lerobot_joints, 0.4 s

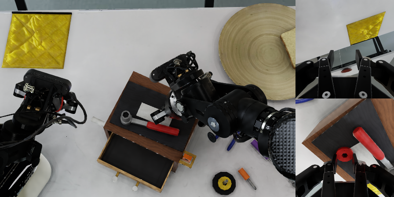R joints 104 -8 -34 71 -32 36 -17, 434 -64 153, 22 12 -97, -48 88 0, 33. L joints -97 37 39 -97 54 -1 30, 482 214 200, 65 -1 -76, 28 94 22, 45. Camera 101 5 1175, 33 -1 -94, -3 -100 0
{"right_j1.pos": 104.0, "right_j2.pos": -7.8, "right_j3.pos": -34.2, "right_j4.pos": 70.8, "right_j5.pos": -31.5, "right_j6.pos": 36.2, "right_j7.pos": -16.8, "right_grip.pos": 38, "left_j1.pos": -96.7, "left_j2.pos": 36.6, "left_j3.pos": 38.6, "left_j4.pos": -97.2, "left_j5.pos": 54.1, "left_j6.pos": -1.0, "left_j7.pos": 30.2, "left_grip.pos": 52}

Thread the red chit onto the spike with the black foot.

{"right_j1.pos": 109.1, "right_j2.pos": -15.6, "right_j3.pos": -33.9, "right_j4.pos": 79.4, "right_j5.pos": -42.5, "right_j6.pos": 38.2, "right_j7.pos": -9.0, "right_grip.pos": 0, "left_j1.pos": -96.7, "left_j2.pos": 36.6, "left_j3.pos": 38.6, "left_j4.pos": -97.2, "left_j5.pos": 54.1, "left_j6.pos": -1.0, "left_j7.pos": 30.2, "left_grip.pos": 52}
